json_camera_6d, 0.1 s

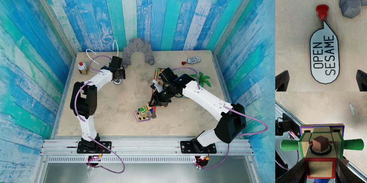R 82 74 831, -59 54 60, 73 4 68, 31. L -153 -114 1059, -8 -6 100, 99 -8 7, 87. Camera 943, -2 -49 -87
{"right": {"position": [0.082, 0.074, 0.831], "rotation": [-0.338, -0.843, 0.418, 0.732, 0.044, 0.680], "gripper": 0.031}, "left": {"position": [-0.153, -0.114, 1.059], "rotation": [-0.071, -0.995, -0.066, 0.994, -0.076, 0.072], "gripper": 0.087}}

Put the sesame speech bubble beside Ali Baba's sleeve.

{"right": {"position": [0.082, 0.074, 0.831], "rotation": [-0.338, -0.843, 0.419, 0.732, 0.045, 0.680], "gripper": 0.000}, "left": {"position": [-0.151, -0.119, 1.078], "rotation": [-0.110, -0.990, -0.089, 0.992, -0.115, 0.051], "gripper": 0.088}}
